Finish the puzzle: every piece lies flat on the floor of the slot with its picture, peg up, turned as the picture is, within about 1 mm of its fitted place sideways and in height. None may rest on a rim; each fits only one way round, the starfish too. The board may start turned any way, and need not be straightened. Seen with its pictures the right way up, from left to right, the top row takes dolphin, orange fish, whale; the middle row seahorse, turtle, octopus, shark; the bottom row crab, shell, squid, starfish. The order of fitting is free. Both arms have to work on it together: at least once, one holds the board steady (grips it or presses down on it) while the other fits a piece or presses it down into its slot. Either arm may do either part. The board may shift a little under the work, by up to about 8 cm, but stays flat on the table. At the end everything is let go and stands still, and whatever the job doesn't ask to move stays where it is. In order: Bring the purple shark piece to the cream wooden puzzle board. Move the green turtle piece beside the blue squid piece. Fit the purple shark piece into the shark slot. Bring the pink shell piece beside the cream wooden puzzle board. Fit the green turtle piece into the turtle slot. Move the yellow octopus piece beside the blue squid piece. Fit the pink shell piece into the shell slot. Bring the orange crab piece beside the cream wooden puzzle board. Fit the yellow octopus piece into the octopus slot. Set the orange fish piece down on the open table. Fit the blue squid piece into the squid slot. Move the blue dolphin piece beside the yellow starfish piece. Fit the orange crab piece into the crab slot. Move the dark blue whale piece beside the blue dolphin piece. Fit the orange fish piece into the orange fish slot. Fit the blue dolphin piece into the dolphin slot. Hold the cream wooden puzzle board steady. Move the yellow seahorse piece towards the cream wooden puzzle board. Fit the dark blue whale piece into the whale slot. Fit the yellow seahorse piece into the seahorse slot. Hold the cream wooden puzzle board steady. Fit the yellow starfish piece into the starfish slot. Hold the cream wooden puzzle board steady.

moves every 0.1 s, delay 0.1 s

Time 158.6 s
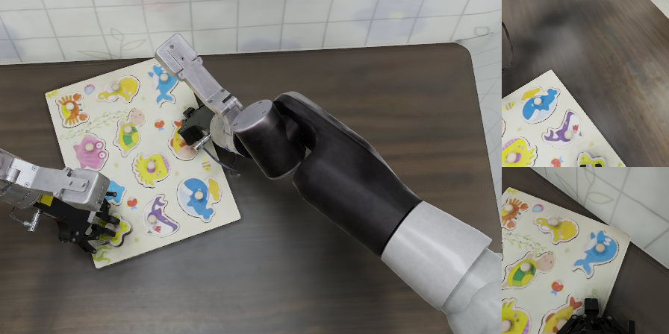C571 R475743355455576547572500569000e563676273 L450737308556581485474500403011e399642253

R502504498 L501503500e504494505
R502504498 L499501502
R502504498
R502504498
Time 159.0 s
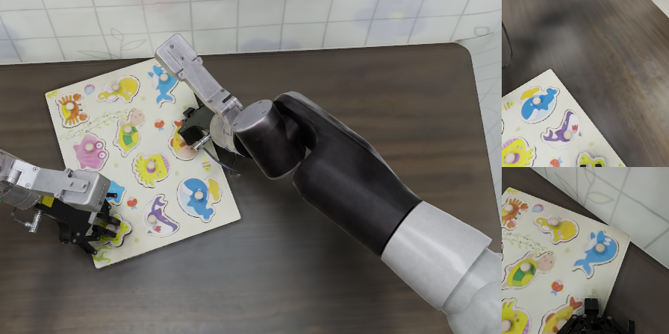C571 R475743355455576547572500569000e563676273 L450738308557581485474500403011e400641254

R502504498
R502504498
R502504498
R502504498
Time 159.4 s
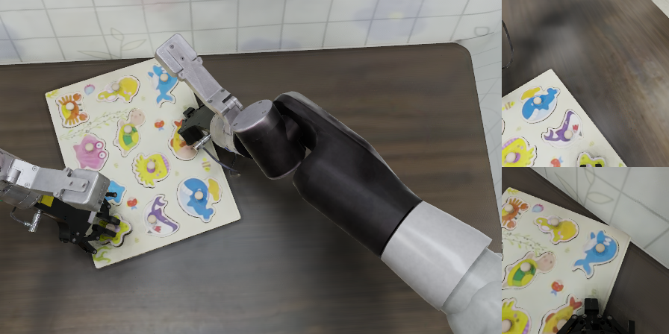C571 R475743355455576547572500569000e563676273 L450738308557581485474500403011e400641254

R502504498
R502504498
R502504498
R502504498
R502504498
R502504498
R502504498 L500501500
R502504498 L500502500
R502504498 L500504499
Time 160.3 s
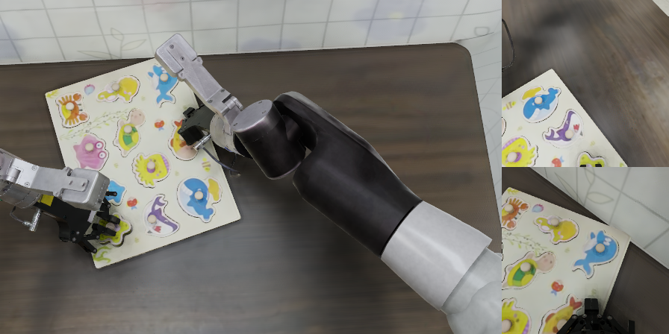C571 R475743355455576547572500569000e563676273 L450738309557581485474500403011e400641255

R502504498 L500505499
R502504498 L500505499
R502504498 L500505499
R502504498 L500505498
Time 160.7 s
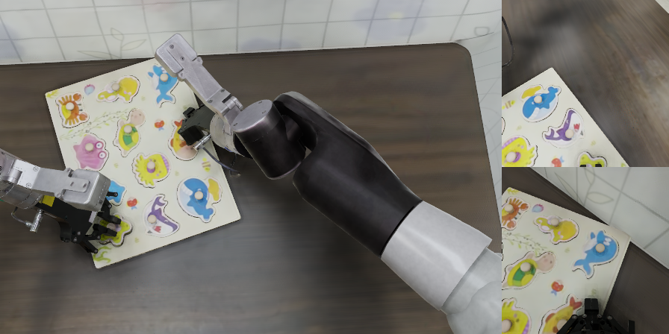C571 R475743355455576547572500569000e563676273 L450740309557581485474500403011e401642255

R502504498 L500505498
R502504498 L500505499
R502504498 L500506499e504498504
R502504498 L500506499e504498504
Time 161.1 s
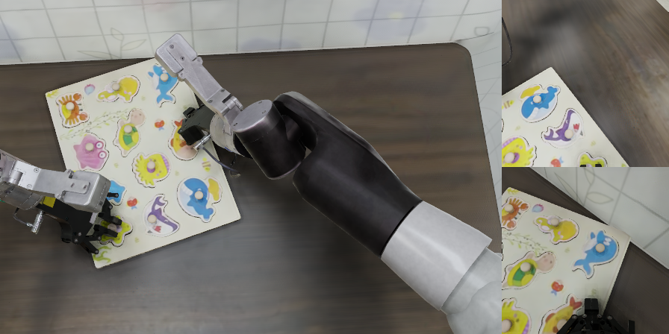C571 R475743355455576547572500569000e563676273 L450740309558580485474501403011e401642255

R502504498 L499505499
R502504498 L499504499
R502504498 L499504498
R502504498 L499504498
R502504498 L499504499
R502504498 L499504499
R502504498 L499504498
R502504498 L499504498
R502504498 L499504499
R502504498 L499504499
R502504498 L499504498
R502504498 L499504498
R502504498 L500502499
R502504498 L500500500
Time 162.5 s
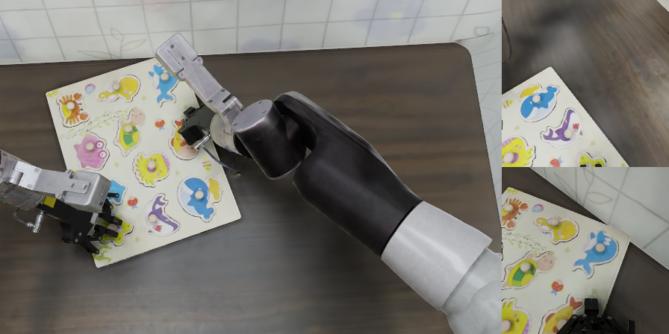C571 R475743355455576547572500569000e563676273 L450741309557581485474501403011e402641256

R501504498 L500501499
R501504498 L499501499
R502504498 L499501498
R502504498 L499501497
R501504498 L499502498
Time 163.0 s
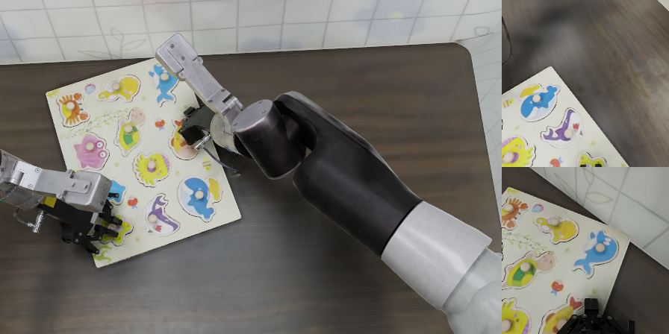C571 R475743355455576547572500569000e563676273 L450741309557581485474501403011e402641256

R501504498 L499502499
R502504498 L500503499
R502504498 L500504499e505499505
R501504498 L500504499e504498504
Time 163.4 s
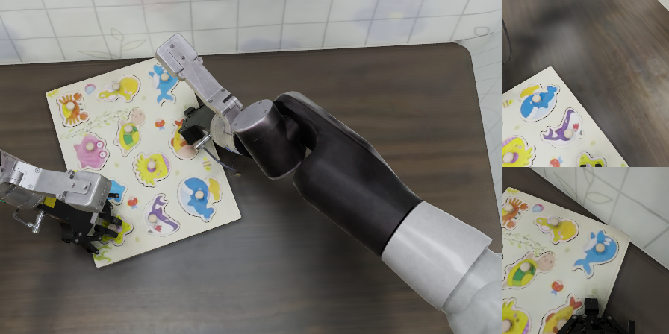C571 R475743355455576547572500569000e563676273 L450741309558580485474501403011e402641256

R501504498 L500504499
R502504498 L500504499
R502504498 L500504499
R501504498 L500504499
R501504498 L500504499
R502504498 L500504499
R502504497 L500504499
R501504497 L500504499
R501504497 L499504499
R501504497 L499504499
R501504497 L499504499
R501504497 L499504499
R501504497 L500502499
R501504497 L500500500
R501504497 L500501499
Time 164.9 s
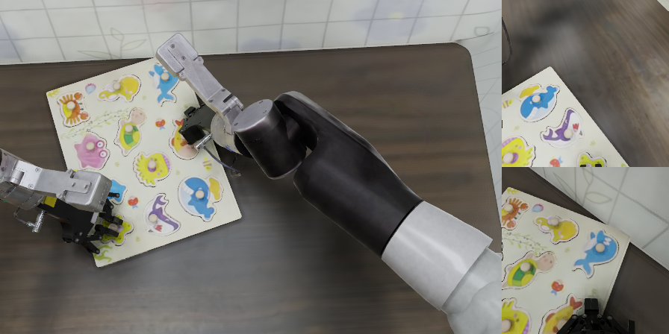C571 R476743355455576547572499569000e563676273 L450741309557581485474500403011e402640257

R501504497 L499501499
R501504497 L499501498500501500490
R501504497 L498501497
R501504497 L499502498
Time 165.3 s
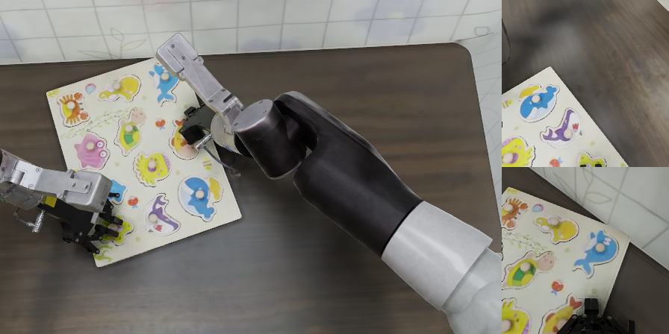C571 R476743355455576547572499569000e563676273 L450741309557581485473501404011e402640257

R501504497 L499502499
R501504497 L500503500
R501504497 L500504499
R501504497 L500504499
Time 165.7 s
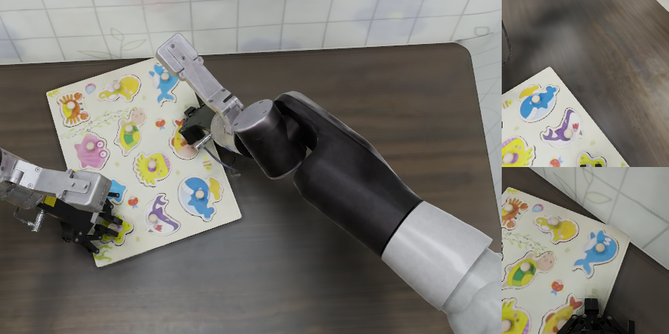C571 R476743355455576547572499569000e563676273 L450741309557581485473501404011e402640257

R501504497 L500504499
R501504497 L500504499
R501504497 L500504499
R501504497 L500503499
R501504497 L500503499
R501504497 L500503499
R501504497 L500503499
R501504497 L500503499
R501504497 L500503499
R501504497 L500503499
R501504497 L500503499
R501504497 L500503499
R501504497 L500502499
R501504497 L500500500
R501504497 L500500499
R501504497
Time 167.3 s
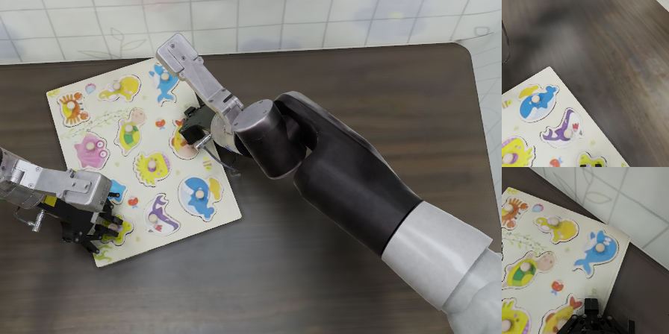C571 R476743355455576547572499569000e563676273 L450741309557581484473500404011e403640257

R501504497 L500501497
R501504497 L499501496
R501504497 L499502498
R501504497 L499502500
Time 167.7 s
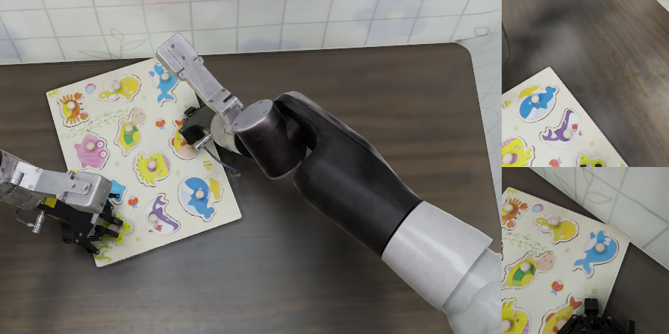C571 R476743355455576547572499569000e563676273 L450741309557581485473501404011e402640257

R501504497 L500503500
R501504497 L500504499
R501504497 L500504499
R501504497 L500503499
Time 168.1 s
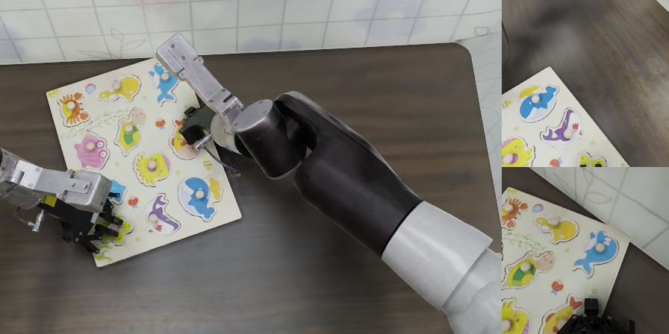C571 R476743355455576547572499569000e563676273 L450741309557581484473501404011e403640257

R501504497 L500503499
R501504497 L500503499
R501504497 L500503499
R501504497 L500503499
R501504497 L500503499
R501504497 L500503499
R501504497 L500503499
R501504497 L500503499
R501504497 L500503499
R501504497 L500503499
R501504497 L500503499
R501504497 L500503499499500501515
R501504497 L500503499499500501515
R501504497 L500502499500500500511
R501504497
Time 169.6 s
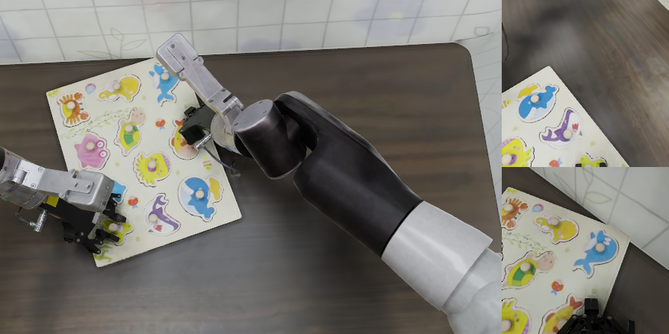C571 R476743355455576547572499569000e563676273 L451742309557581484473500404023e403641258

R501504497
R501504497
R501504497
R501504497 L500495499
R501504497 L500490499
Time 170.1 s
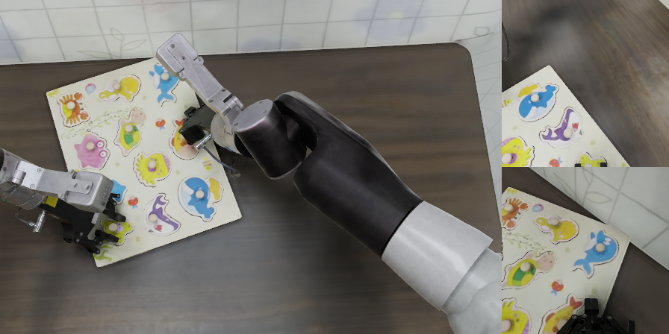C571 R476743355455576547572499569000e564676273 L451741309557581484473500404024e403640257

R501498497 L497485501500497500500
R501491497 L495483501500495500500
R504482497500499501500 L489485500500490498500
R507473497 L484488499500485497500
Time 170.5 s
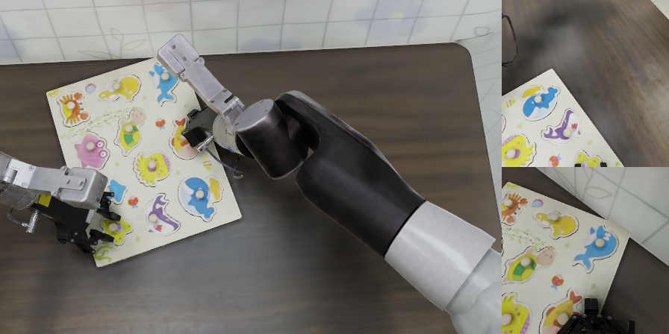C571 R477741354456577546572500570000e567677272 L449735308559580488480500402024e398637252

R521475492502500502525 L477491498500480497500
R530479486503500503525 L474492497500477497500
R544484479502500503519 L472493495500476497500
R552485475503500503505 L473493495501476496500
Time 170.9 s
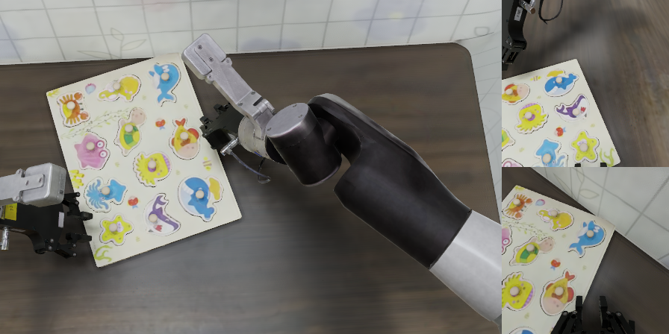C571 R487733349454575547571500570022e580678269 L440733307563578505508500400024e390634241

R549487479503500503500 L473493495501477496500
R542489481502500503500 L472494495501477497500
R529490487502500503500 L473493495501476497500
R519492491 L473493494501476496500
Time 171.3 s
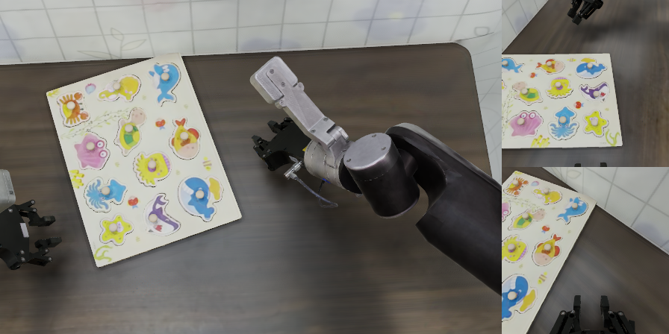C571 R508729341452572550572500570025e600678260 L428730305560574530545500411024e383633223

R509493495 L476494495502479497500
R503494498 L479496496501482498500
R499494500 L486497496501487498500
R497494500 L490498497501491499500
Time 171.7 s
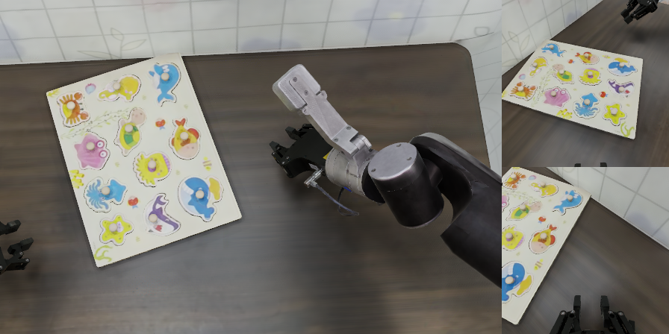C571 R511729339452572550572500570025e605677257 L420728304553571546565500424024e381632212

R496494501e499503497 L495499498500495499500
R497495501 L497500499
R496495500
R496495501
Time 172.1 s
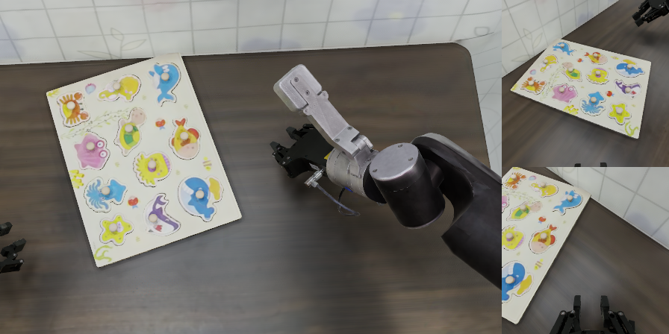C571 R511729339452572550572500570025e605678256 L418728303551571549570500428024e380632209

R497495502
R498496501
R499498501
hold
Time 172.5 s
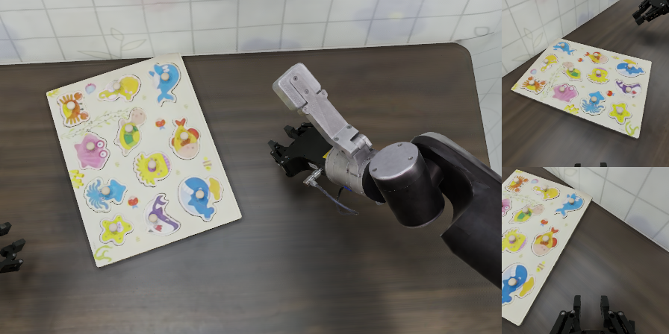C571 R510728339451572550571500570025e605678256 L418728303551571549570500429024e380632209

hold
hold
hold
hold
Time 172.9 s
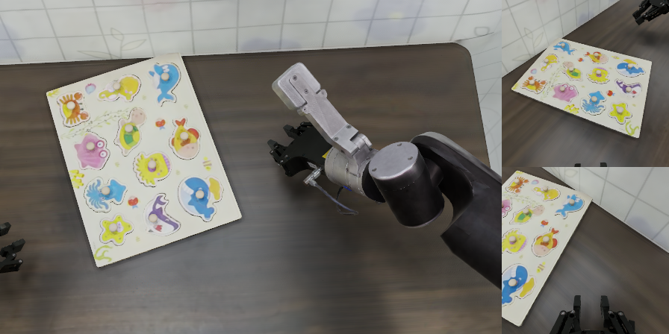C571 R510728339451571550571500570025e605678256 L418728303551571549570500429024e380632209

hold
hold
hold
hold
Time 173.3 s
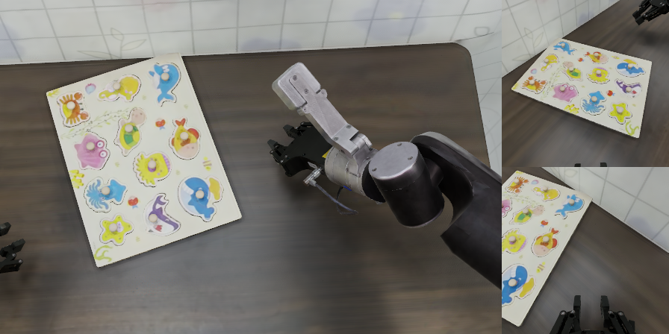C571 R510728339451571550571500570025e605678256 L418728303551571549570500429024e380632209

hold
hold
hold
hold
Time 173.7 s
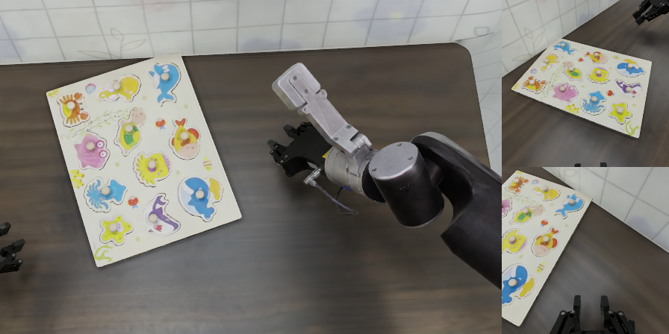C571 R510728339451571550571500570025e605678256 L418728303551571549570500429024e380632209

done
